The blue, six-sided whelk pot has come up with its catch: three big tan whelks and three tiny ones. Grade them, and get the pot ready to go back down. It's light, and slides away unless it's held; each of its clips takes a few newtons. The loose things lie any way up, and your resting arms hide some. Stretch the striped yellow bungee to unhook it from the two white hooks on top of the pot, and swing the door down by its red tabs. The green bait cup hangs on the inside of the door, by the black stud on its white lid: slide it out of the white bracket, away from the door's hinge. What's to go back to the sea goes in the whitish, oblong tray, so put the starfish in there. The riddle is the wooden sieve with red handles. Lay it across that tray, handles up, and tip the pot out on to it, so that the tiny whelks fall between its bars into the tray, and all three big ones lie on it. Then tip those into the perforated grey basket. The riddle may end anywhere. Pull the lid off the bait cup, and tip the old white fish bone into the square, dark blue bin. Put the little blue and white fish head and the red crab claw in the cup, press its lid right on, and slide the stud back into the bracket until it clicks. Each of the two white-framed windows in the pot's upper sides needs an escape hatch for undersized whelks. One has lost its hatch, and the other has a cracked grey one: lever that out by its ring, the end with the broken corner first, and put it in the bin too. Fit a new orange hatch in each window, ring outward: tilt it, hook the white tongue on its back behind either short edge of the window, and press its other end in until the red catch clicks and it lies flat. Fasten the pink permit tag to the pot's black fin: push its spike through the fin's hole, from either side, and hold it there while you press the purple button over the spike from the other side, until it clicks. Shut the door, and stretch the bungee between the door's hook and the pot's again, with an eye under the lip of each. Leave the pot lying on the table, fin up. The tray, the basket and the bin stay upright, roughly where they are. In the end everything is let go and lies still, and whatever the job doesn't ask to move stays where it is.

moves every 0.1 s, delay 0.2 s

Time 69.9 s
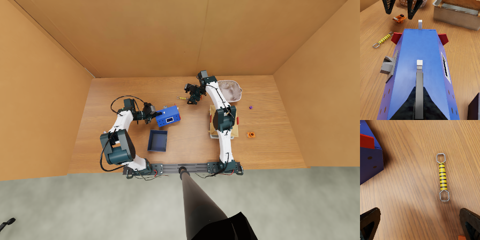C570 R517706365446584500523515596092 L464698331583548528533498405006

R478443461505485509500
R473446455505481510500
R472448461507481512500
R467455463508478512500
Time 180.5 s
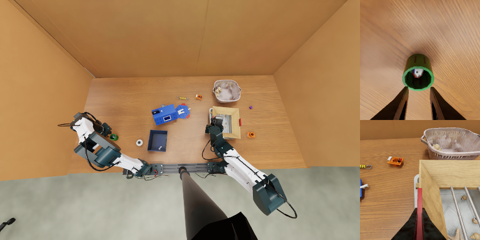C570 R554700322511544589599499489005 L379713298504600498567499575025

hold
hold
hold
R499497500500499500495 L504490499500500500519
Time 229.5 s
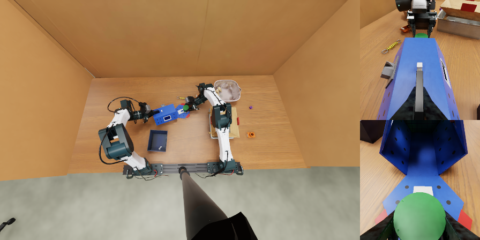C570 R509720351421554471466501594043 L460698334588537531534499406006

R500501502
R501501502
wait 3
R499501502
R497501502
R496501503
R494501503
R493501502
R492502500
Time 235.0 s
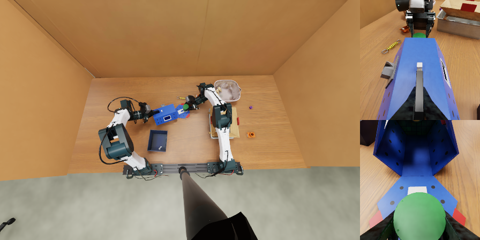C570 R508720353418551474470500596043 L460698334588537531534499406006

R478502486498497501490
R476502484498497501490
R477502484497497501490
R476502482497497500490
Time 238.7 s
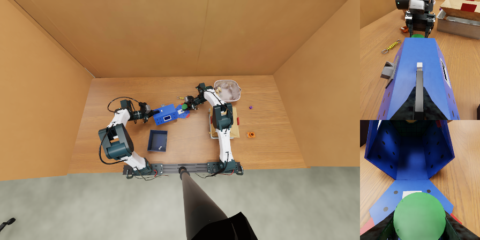C570 R506720353417551478473497596043 L460698334588537531534499406006

R499499491
R499499491
R499499491
R499499492
R499499491
R499499492
R499499492
R499497492
R499496492
R499494492
R499493492
R499493492
R499493493
R499494493
R499495493
R499496493
R499497493
R499497492
R499497492
R499497492
R499497492
R499497492
R499497492
R499497492
R499497492
R499497492
R499497492
R499497492
R499497492
R499497492
R500493493
R500489493
R501488493
R500487495
R499489496
R499491497
R499491497
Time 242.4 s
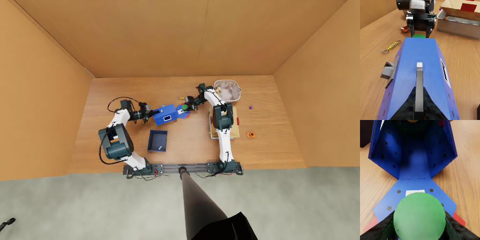C570 R506720352417551477473498596043 L460698334588537531534499406006

R499491497
R499491497
R499491497
R499491497
R499491497
R499491497
R498491498
R497492499
R497492500
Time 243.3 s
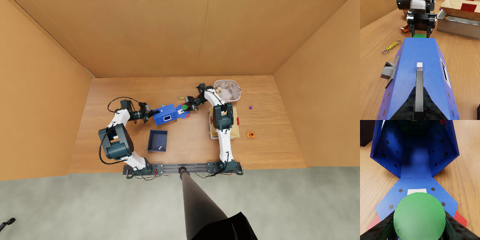C570 R507720351418553477472499596043 L460698334588537531534499406006

R496492500
R496492500
R497493500
R497493500
R497493501
R497493501
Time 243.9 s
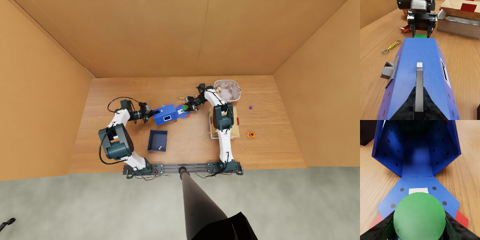C570 R507720351419553477472500596043 L460698334588537531534499406006

R497493501
R497493501
R497493501
R497493501
R497494501
R497494501
R498494501
R498495501
R499497501
hold
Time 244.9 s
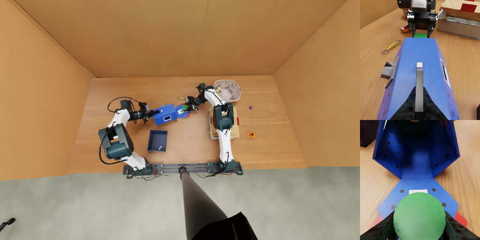C570 R507718351418552477472499596043 L460698334588537531534498406006

hold
hold
hold
R500502501
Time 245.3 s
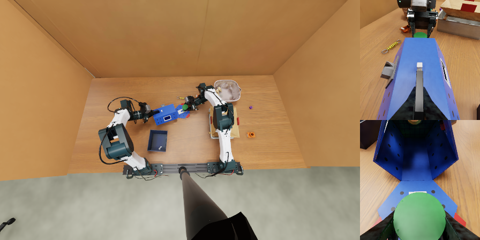C570 R507718351417551477473499596043 L460698334588537531534498406006

R500503500
R500504500499500500490
R500505499
R500505500
R500505500
R500505500
R500505500
R500505500
R500505500
R500505500
R500505500
R500505500
R500505500
R500505500
R500505500
R500504500
R500503500
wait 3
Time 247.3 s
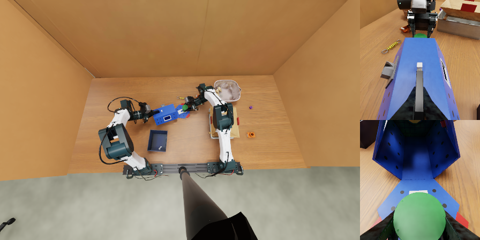C570 R507719351417551477473500596043 L460698334588537531534498406006

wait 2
R500501500
R500502500
R500502499
R501502499
R501502499
R500502499
R500502499
R501501499
R501501499
R498501498499499499490
R496502496
R495501497
R494501496500498500490
R492501493
R490501493500497499490
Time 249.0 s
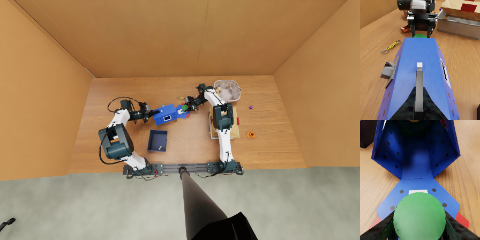C570 R507720351417551476473500596043 L460698334588537531534498406006

R489501491499497499490
R489501491499497499490
R492501494
R494501495
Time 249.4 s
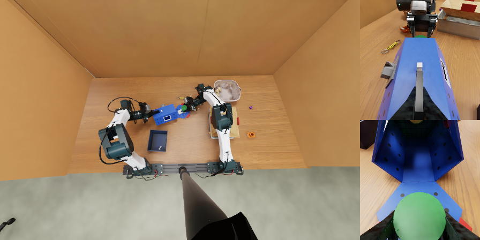C570 R505720350418551475471500596043 L460698334588537531534498406006

R494501495
R494501495
R494501495
R495501496
R498501497
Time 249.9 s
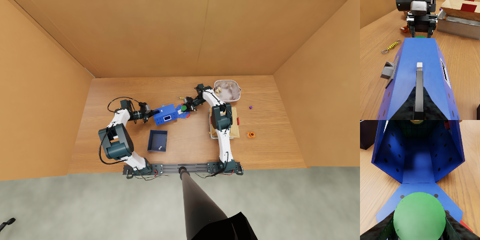C570 R504720350418551474470500595043 L460698334588537531534498406006

R499500497
R499500497
R499500497
R499500498
R499500498
R499500498
R499500498
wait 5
R497500497
R495500496500498500490
R493500495
R493500495
R491500494500497501490
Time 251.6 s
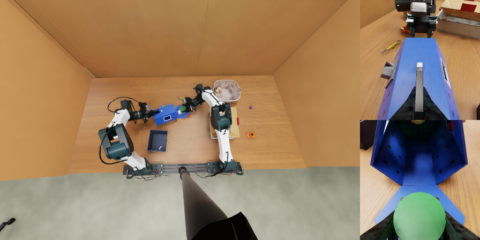C570 R503720349419552474469500595043 L460698334588537531534499406006

R489500493500496501490
R488500492500496501490
R488500493500496501490
R493500497
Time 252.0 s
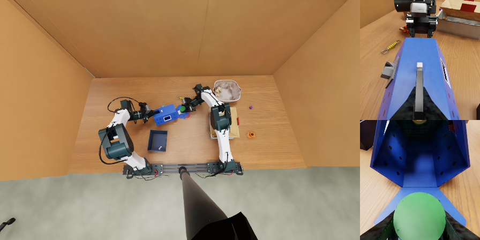C570 R501720348420553472467500594043 L460698334588536531534498406006

R493500497
R493500497499499503490
R493500497499499503490
R494500497499499503490
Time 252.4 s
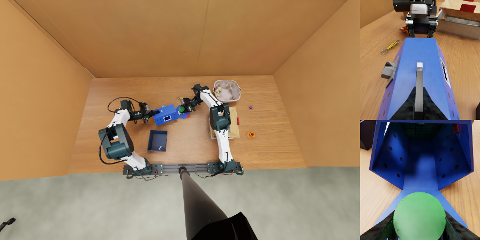C570 R501720348421554472467500594043 L460698334588536531534498406006

R493500497499499503490
R494500497499499503490
R494500497499499503490
R494500497499499503490
R494500497499499503490
R494500497499499503490
R494500497499499503490
R494500497499499503490
R494500497499499503490
R494500497499499503490
R497500498499499501523
R499500499500500500523
R499500500500500500520
R508500508502502500500
R516501513502504499500
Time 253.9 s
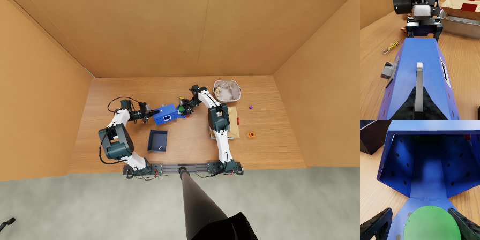C570 R496720344422553467463502593065 L460698334588537532534499406006

R516501513502504499500
R516501513502504499500
R516501513502504499500
R514501512502504499500
R512501511502503499500
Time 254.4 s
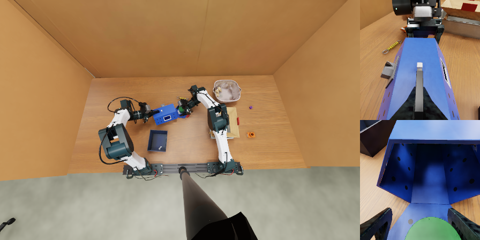C570 R496720344421553467463502593065 L460698334588537532534499406006

R509501508
R504501504
R501501502
hold
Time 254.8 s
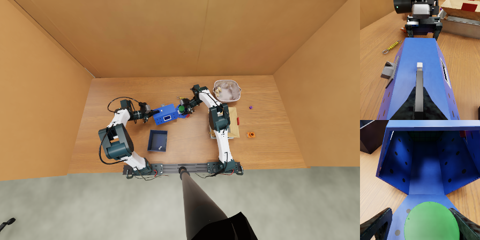C570 R499720346421553470466502594065 L460698334588537532534499406006

hold
hold
hold
hold
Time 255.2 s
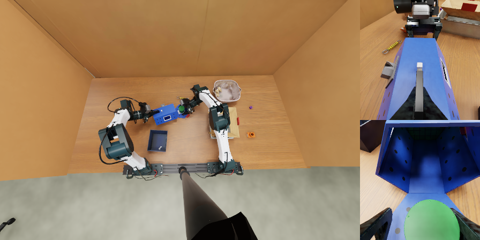C570 R500720346421554470466502594065 L460698334588537531534499406006

R508491504501500501492
R517483507501500501492
R524482512503500498500
R527487515505500495500
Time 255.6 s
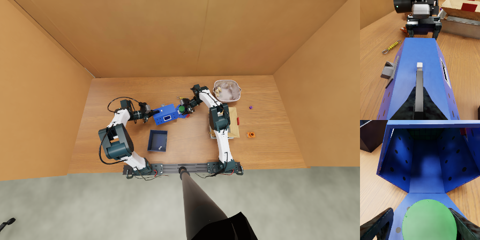C570 R501718346421554469466503594058 L460698334588536531534498406006

R527499515508499488500
R526508513509499482500
R527512511509499478500
R528511512509499476500
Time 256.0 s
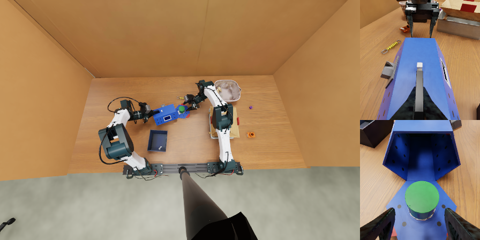C570 R509715351426562474467500594058 L460698334588536531534498406006

R522504511507500482500
R521501511507501484500
R521501509505501485500
R520500509506501485500
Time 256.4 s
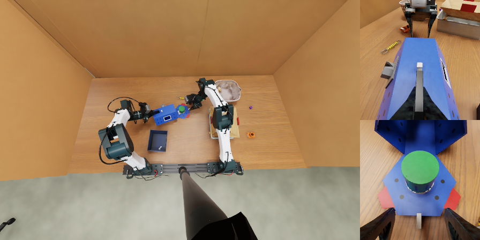C570 R515719354440577478465500594058 L460698334588536531534498406006

R516497509505501488500
R512500506504502491500
R507501505504501494500
R505503502502501495500
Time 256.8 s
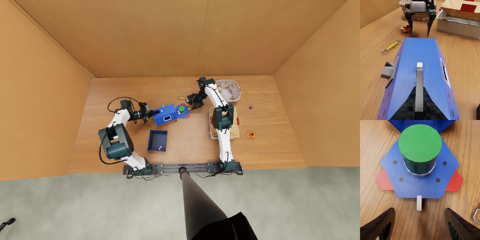C570 R520720356450585482465500594058 L460698334588536531534498406006

R503504499501501495500
R502506498501501495500
R502505497500501496500
R502501496500501497500
